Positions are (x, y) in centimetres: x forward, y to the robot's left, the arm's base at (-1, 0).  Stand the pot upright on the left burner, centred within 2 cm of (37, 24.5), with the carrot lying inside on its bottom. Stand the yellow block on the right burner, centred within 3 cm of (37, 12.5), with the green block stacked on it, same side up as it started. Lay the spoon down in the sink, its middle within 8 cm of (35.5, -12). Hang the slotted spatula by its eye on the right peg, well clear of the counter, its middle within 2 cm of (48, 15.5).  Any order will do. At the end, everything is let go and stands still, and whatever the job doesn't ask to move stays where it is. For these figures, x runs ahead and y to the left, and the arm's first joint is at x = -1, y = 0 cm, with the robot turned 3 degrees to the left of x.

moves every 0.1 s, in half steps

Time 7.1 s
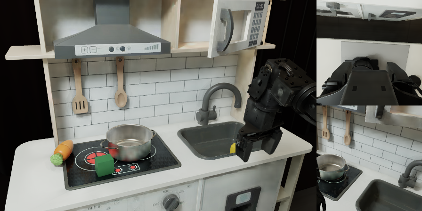C522 R547567358498599512409503459051

R476500504500496500500
R453498509500492500500
R432498510499486499500
R425502512497484497500
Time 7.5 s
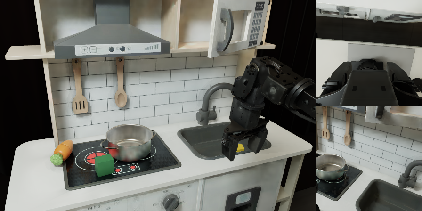C522 R538566358497599511411502455051

R419504512497482497500
R419504509496482499500
R419504509496482499500
R421506507494484497500
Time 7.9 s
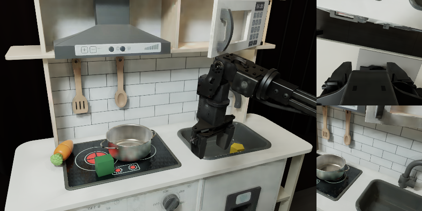C522 R524566359497600508416502445051

R443506505496490499500
R445506506496492499500
R432502508497490500500
R418506507496488499500
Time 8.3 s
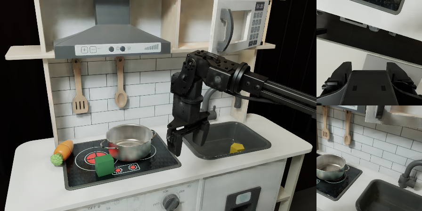C522 R513566360497600507421502439051

R446508505496492499500
R446508505496492499500
R431504506496490499500
R421510505494488497500
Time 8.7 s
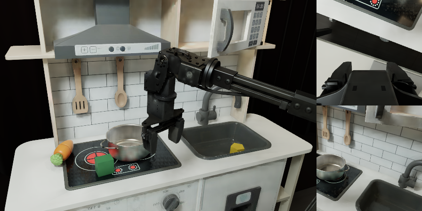C522 R501565362497600505426501433051

R421514505494488494500
R419510506496486496500
R426512505493486496500
R450512504494490497500
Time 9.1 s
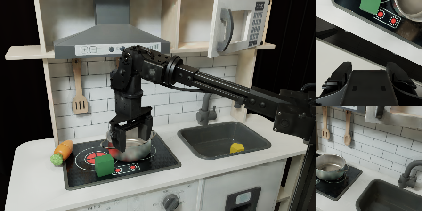C522 R487566363497600503431500427051

R459512504497492497500
R460508502497494497500
R460510502497494497500
R466510502497494497500
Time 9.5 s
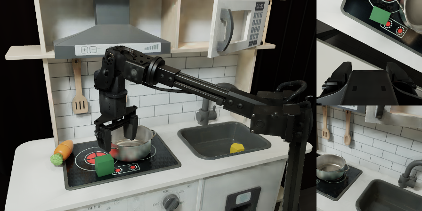C522 R481566363498600502434500425051

R472510502497494497500
R476508501
R479508501
R482508501497498500500
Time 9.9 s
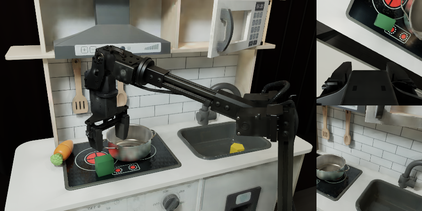C522 R477566363498600502436500423051

R482508501497496500500
R480506503
R486508503
R492510500
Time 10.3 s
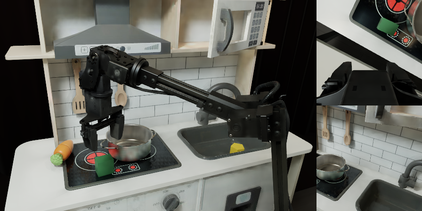C522 R475566364498600501437500422051

R496508501
R496506501
R496506501
R496506501
R497504500
hold
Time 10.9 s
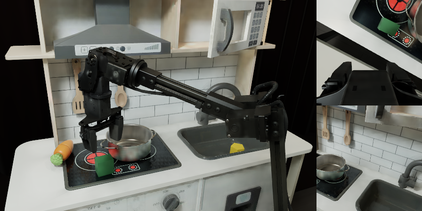C522 R474567364499600500437499422051

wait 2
R491504514504508504500
R484508527508516509500
R474516536513524513500
R467520538514530514500
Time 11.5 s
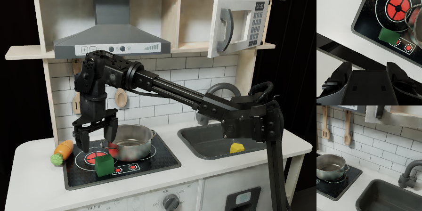C522 R470569366491599505431498428051

R466520539514532514500
R466522542515532516500
R464520538515528516500
R463522531517528514500
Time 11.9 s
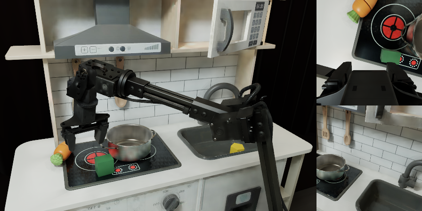C522 R462573373482597518418495444051

R464520532515528516500
R463520533515528516500
R464520535515530516500
R463522533515528516500
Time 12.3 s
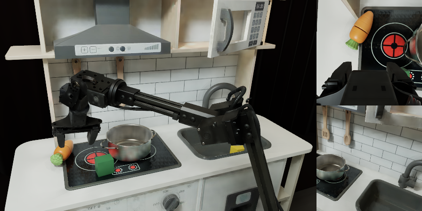C522 R454576381476591533408490462051

R464522529514524514500
R471518525511520511500
R476516521510518510500
R486508511506510506500
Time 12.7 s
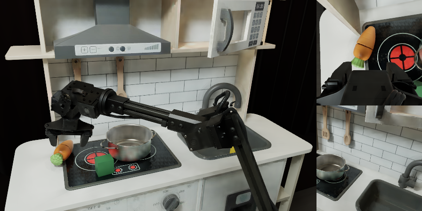C522 R449580385474587542405484474051

R487506510504508504500
R487502513506510506500
R487506513506510506500
R489506511506508506500
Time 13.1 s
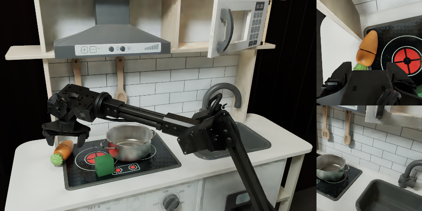C522 R447581387474585546404482479051

R490504510506508506500
R489504511506510506500
R489502508506508506500
R493504504506504503500
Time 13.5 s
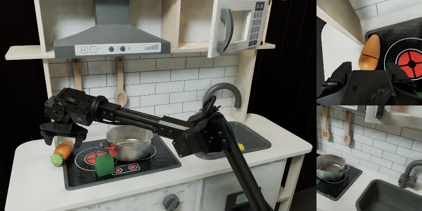C522 R445582389474583549404480483051

R497500503
hold
hold
hold
R498512513501504501500
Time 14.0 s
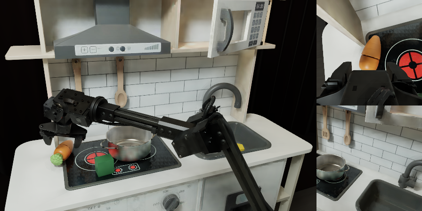C522 R444582389473582550404479483051

R498524524
R501520521
R498520516
R498518518
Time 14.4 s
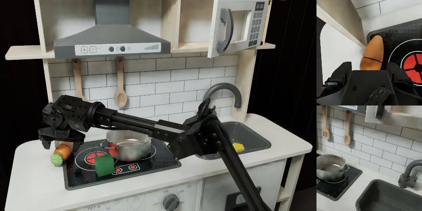C522 R443586390473582550404479482051

R498520518
R500514514
R501508513499504499500
R501508513
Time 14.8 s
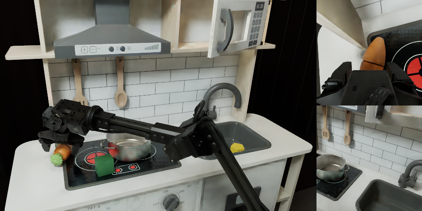C522 R442589392473582550404479483051

R501514513
R501514513
R501514513
R501508510
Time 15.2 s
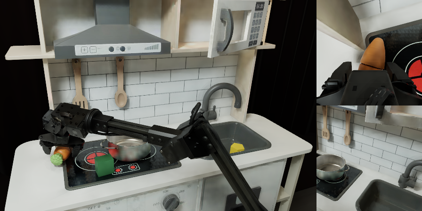C522 R441591393474583550403480483051

R503504509500502500474
R503500506501502501474
R503500506501502501483
R503496506500500500483
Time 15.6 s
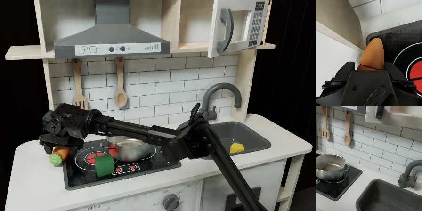C522 R441591393474582550404479483042

R503498506500500500483
R504500504
R504500504
hold
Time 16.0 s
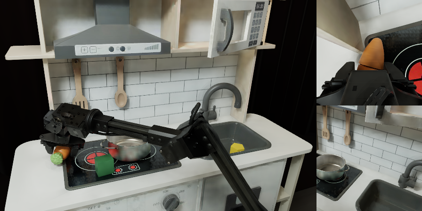C522 R441591394474582551404479484042

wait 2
R506468497
R511440497499502501490
R531440506503508503490
R552442516508514506490
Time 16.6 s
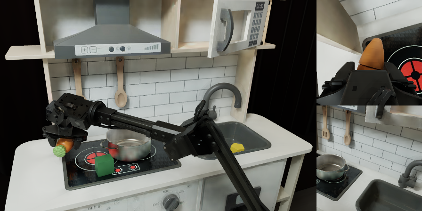C522 R444586394476583551403480485042

R545458512507512504490
R547460513506512506490
R556460512507514507490
R563456516508516506490
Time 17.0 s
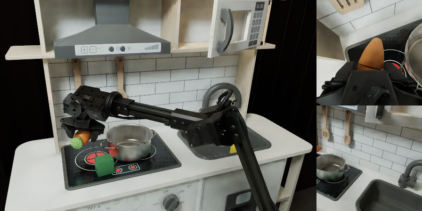C522 R456581397481581556402480495042

R568454518508516506490
R570462518508516506490
R569468516508516506490
R541474510506510506490
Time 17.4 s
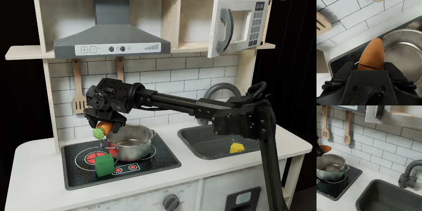C522 R469576400486578561402479505042

R534478509506508506490
R535484508507508504490
R537484509506508503490
R531482506504506504490
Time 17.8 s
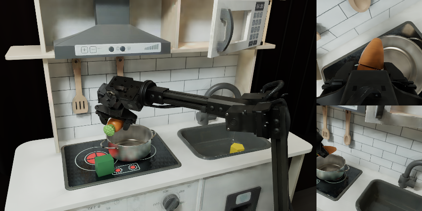C522 R475575402489577563403478509042

R524486505504506504490
R520486506504506504490
R514488503
R510494504
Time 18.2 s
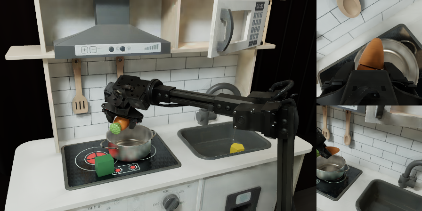C522 R478574402490576564403477512042

R511496509
R513498510503504503490
R511498509
R506494506
